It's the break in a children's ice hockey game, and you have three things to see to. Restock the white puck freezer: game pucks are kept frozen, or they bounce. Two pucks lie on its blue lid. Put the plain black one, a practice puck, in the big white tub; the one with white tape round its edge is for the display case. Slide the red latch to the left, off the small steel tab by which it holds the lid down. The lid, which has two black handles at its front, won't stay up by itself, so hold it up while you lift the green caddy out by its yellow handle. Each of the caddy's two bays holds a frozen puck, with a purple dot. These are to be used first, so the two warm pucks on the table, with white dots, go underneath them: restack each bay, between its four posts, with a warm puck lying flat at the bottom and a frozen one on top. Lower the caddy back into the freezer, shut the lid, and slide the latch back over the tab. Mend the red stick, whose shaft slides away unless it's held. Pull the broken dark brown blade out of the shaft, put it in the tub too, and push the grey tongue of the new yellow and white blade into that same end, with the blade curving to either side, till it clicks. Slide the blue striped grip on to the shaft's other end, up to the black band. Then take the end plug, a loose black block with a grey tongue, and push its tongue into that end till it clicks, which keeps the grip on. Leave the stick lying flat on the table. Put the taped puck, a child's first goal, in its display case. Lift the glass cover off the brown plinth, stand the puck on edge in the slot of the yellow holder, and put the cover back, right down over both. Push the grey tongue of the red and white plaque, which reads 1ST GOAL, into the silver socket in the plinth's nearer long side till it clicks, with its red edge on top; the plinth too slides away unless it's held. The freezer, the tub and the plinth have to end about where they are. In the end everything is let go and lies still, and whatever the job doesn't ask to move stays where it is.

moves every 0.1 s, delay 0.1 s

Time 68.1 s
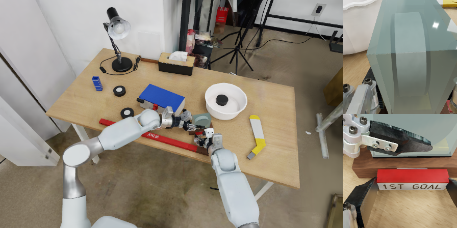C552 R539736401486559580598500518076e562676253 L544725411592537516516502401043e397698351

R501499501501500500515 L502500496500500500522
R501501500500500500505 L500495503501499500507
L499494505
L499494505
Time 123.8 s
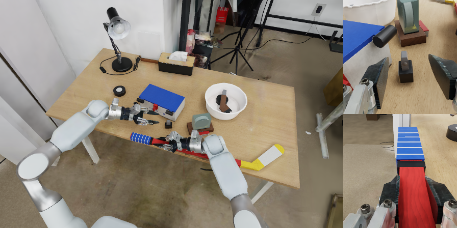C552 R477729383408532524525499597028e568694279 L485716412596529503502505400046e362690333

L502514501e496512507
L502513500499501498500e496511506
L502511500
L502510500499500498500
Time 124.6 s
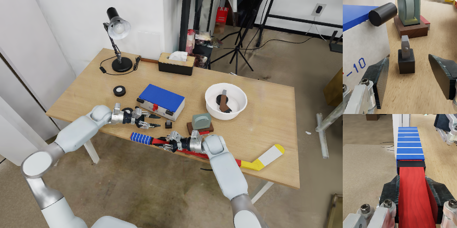C552 R477729383408532524525499597028e568694279 L486723412597525502501503400046e361695337

L501505500
hold
hold
hold
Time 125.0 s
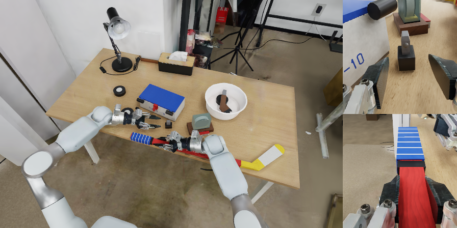C552 R477729383408532524525499597028e568694279 L486724412597525501501503400046e362696338

hold
L511510501
L520517501
L522519498
L519512498
L516509499
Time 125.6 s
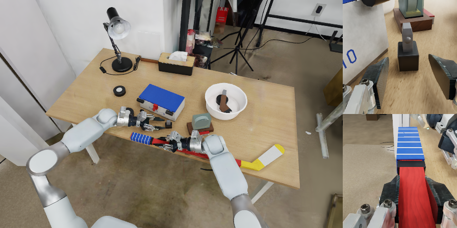C552 R477729383408532524525499597028e568694279 L493730413597525502501503400046e365697341

L515508499
L511505500
L510504500
L508502501
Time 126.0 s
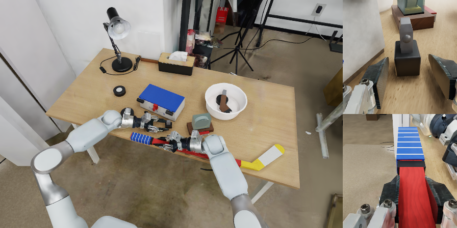C552 R477729383408532524525499597028e568694279 L497733413597525502501502400046e368697342

L509502500
L508502500
L508502500
L507502501
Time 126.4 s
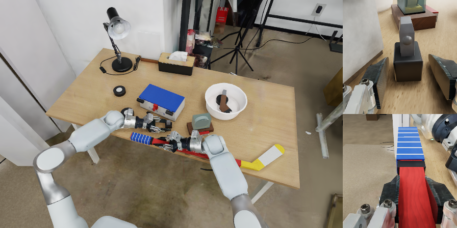C552 R477729383408532524525499597028e568694279 L500734413597525502501502400046e370697343

L505500501500500500460
L503500501500500500460
L502499501500500500465
L502499500500500500474
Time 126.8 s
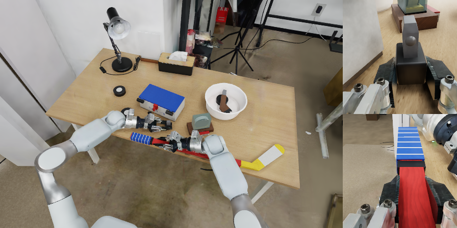C552 R477729383408532524525499597028e568694279 L501734413597525502501502400027e371697344

L501499500500500500474
L501499500500500500474
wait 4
L491488500
L482477501501500501490
L475467503503499500490
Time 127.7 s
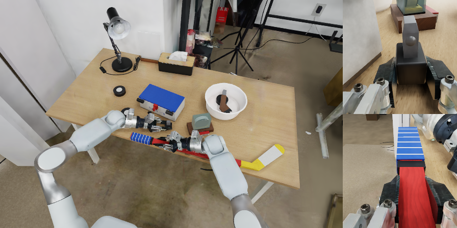C552 R477729383408532524525499597028e568694279 L499731412597526501500502400027e370696342

L482478504
L478486504505496504490
L471488504509493508490
L474483503509494505490
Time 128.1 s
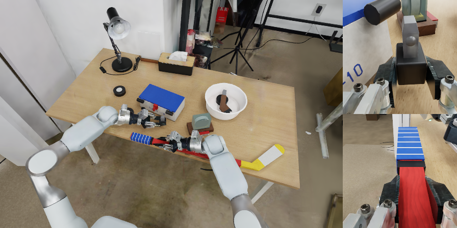C552 R477729383408532524525499597028e568694279 L489723415595530509506510401027e364692336

L478491500510494507490
L475501502512492510490
L472496502514491510490e478492474
L473498502513491510490e479494475
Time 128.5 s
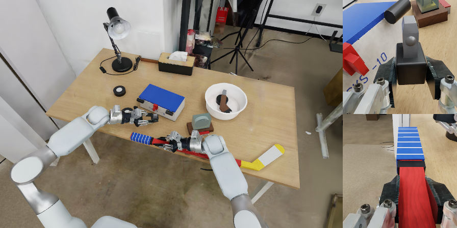C552 R477729383408532524525499597028e568694279 L479721417588539526515529405027e357687327

L474499501513492509490
L474498501513492510490
L473500501513491510490
L474499500514491510490
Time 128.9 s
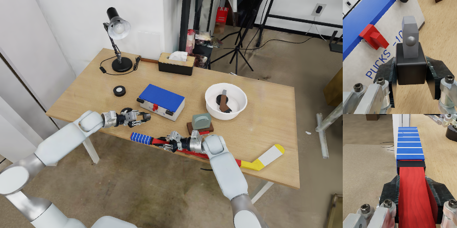C552 R477729383408532524525499597028e568694279 L468720420578544545522549415027e350684317

L475501499513492510490
L476500499513492510490
L475500499513491510490
L476501498513491510490
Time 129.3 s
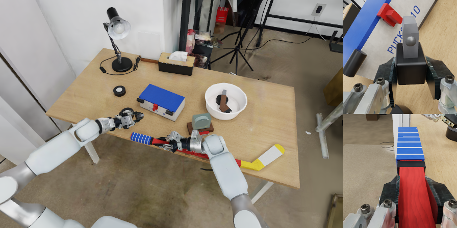C552 R477729383408532524525499597028e568694279 L457720421564543564524567430027e346682308

L477502498514492510490
L477503498513492510490e491501485
L477504497513491510490
L478502496513491510490
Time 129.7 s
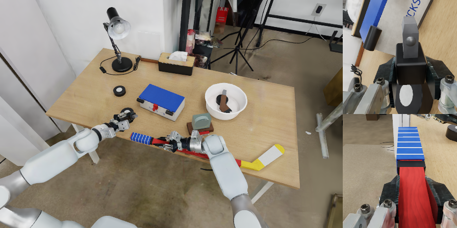C552 R477729383408532524525499597028e568694280 L447720423548537580521583449027e344681302

R495499506 L479504495513492511490
R490499511500502500490 L480503495513492511490
R487498514 L480505495513492511490e512483486
R487498513500502500490 L480504495513492511490e519478486
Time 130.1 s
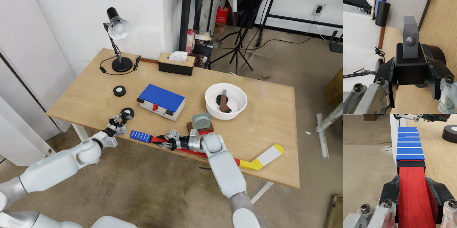C552 R475728386409532526527499596028e567694282 L438720422532526591514594469027e345678298

R489499514 L478505495513491511490
R489499513500502500490 L478505496513491510490
R492499509 L489507496507495506490e521483495
R493499507 L491508496505496506490e527479494
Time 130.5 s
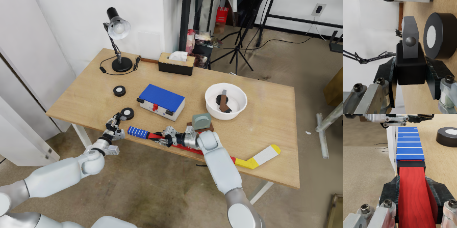C552 R471728391410532528530499596028e564693285 L430721421519514597505599485027e351672295

R493499509500501500490 L487501498508495507490
R492500509 L486504498507495506490
R494499505 L492507498503497504490e525485498
R496500505500501500490 L498507496502498503490e532481495
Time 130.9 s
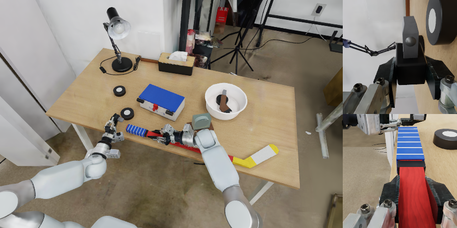C552 R469728394410532529530499595028e562693287 L426721421512505599498600495027e359667295

R495499505 L500504494503498503490
R494500505 L501508493502498503490
R494500505500501500490 L502509492502498503490e527488500
R495500506 L503507492502499502490e535485498
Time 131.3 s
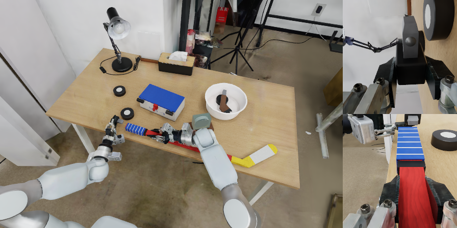C552 R468728396410532531532499595028e561693288 L426722419508501600495600499027e368663295

R495499503 L501506494502499502490
R496499501 L499505497
R498499501 L500505499e508497499
R498500500 L501502499e507497497
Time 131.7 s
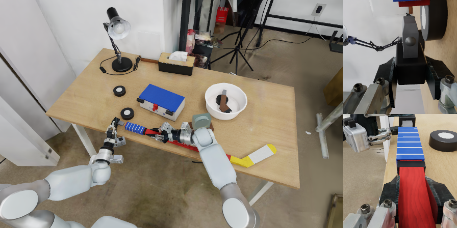C552 R467728397410532531532499595028e561693289 L426723418508499600494600501027e375660295

R498500500
R498500500 L499502500
R498500500 L499502500
hold
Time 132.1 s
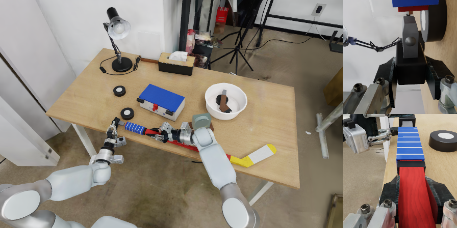C552 R467728397410532531532499595028e561693289 L426723418507499600493600501027e377659295

hold
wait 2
L503500498
L505501496500499501490
L505501497e517494496
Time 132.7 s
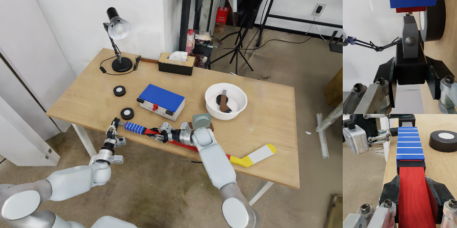C552 R467728397410532531532499595028e561693289 L426723417506499600493600501027e378659295

L507501498e518494495
L506500498
L507500498
L506500498
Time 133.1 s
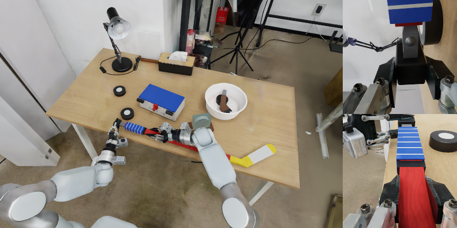C552 R467728397410532531532499595028e561693289 L429724416506499600493600501027e382658294

L504500499
hold
hold
hold
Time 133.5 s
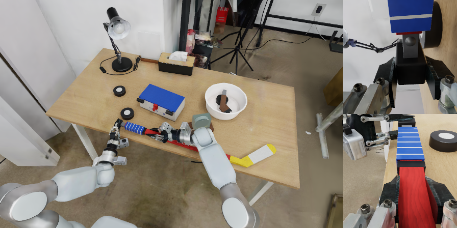C552 R467728397410532531532499595028e561693289 L430724416506499600493600501027e383657295

hold
L505500498
L509500497
L512500496
L508500498
L506500498
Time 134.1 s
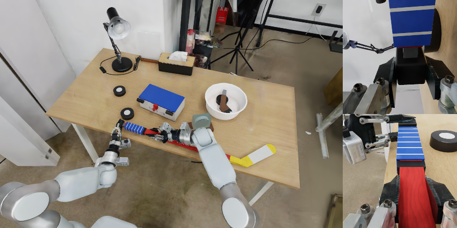C552 R467728397410532531532499595028e561693289 L433724415506500600493600501027e385657295

L506501498
L508501497
L508501497
L506500498
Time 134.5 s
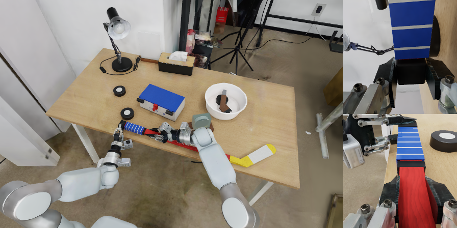C552 R467728397410532531532499595028e561693289 L435724414506499600493600501027e386657296

L505500499
L505500499
L504500499
L504500499
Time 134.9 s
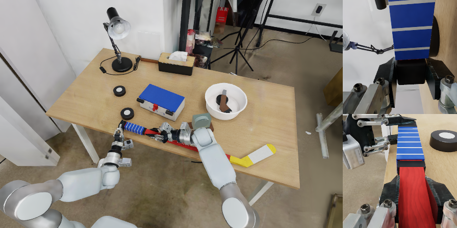C552 R467728397410532531532499595028e561693289 L435724414505500600493600501027e387657296

L504500499
L504500499
L504500499
L504500499
L504500499
L504500499
L504500499
L504500499
L504500499
L504500499500501499516
L504500499500501499516
L504500499500501500514
L498500500499499500505
L498500500
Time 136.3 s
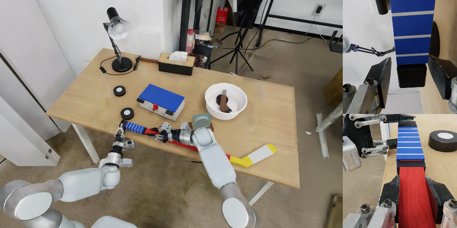C552 R467728397411532531533499595028e561693289 L437725414507500600493600500041e387657296

L498498501
hold
R513500494 L494499501
R528501490 L489499501
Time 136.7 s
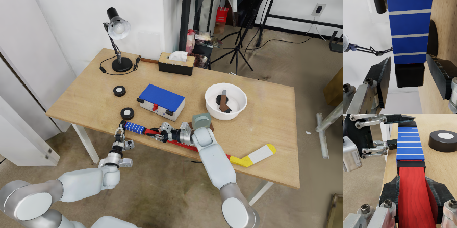C552 R468728396410532530531499595028e562693288 L436724414506500600493600501041e386657295

R530500492 L489500501
R529505493 L499501501497501494500
R530508490500500498490 L508499502494502489500
R529509492 L510496503495502489500
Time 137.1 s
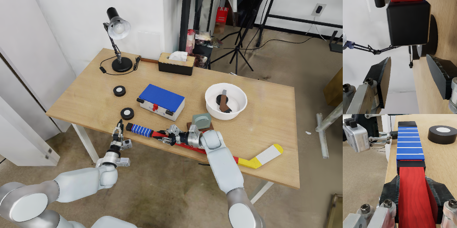C552 R480729392411533530532499595028e566694284 L435725414508504600500600496041e382658294

R523510494499501498490 L512493504495502488500
R520515493 L514496504492502485500e486503497
R515514495499500498490 L516493505492503483482
R509511498 L517492505492503483482
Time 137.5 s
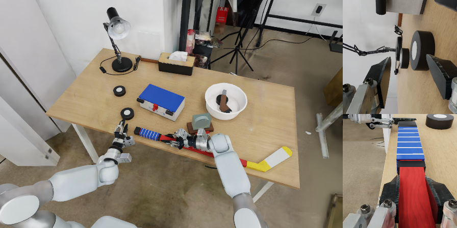C552 R488734390412535531532499595028e569695280 L441723415513512598519597486037e376659294

R503507500499500498490 L516494505492502483487
R501506500 L517492505492503483500
R501504500499500499523 L516494505491503483500
R501503500500500500523 L515495506491502482500
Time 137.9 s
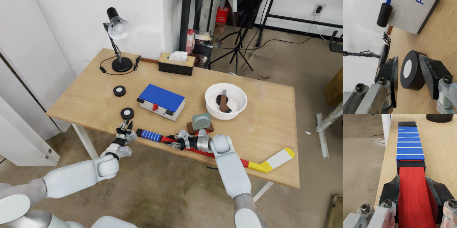C552 R488735389412537530532499595029e569696280 L447722417520521596541587473025e369662296

R501502501500500500520 L517495505492503483500
R500503500499500500507 L517496505492503483500
R501488501501501498500 L514496505493502485500
R502474502502502497500 L512496504494502488500
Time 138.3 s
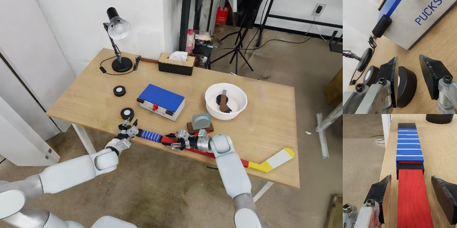C552 R489734389412537530532498595049e569695279 L453720419528525592558572462025e363666300

R502462503504502497500e497490493 L511497504494502489500e487511511
R504471506509503494500e499491490 L513497504492502486500e486513514
R506480509513504490500 L515497505491503483500
R507488509515505489500 L516495505492503483500
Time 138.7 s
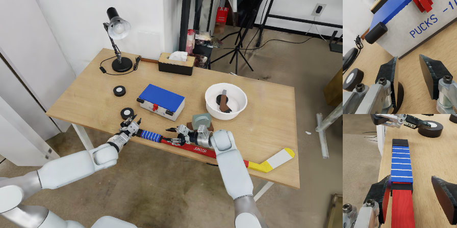C552 R491721393418541541536480591049e568690275 L459718420538529588570552452025e358671305

R506494508515505489500 L515496505491502483500
R506500507514505489495 L517496505491503483500
R506500507514505489495 L516495506491503483500
R506499507514505489500 L515496506491503483500
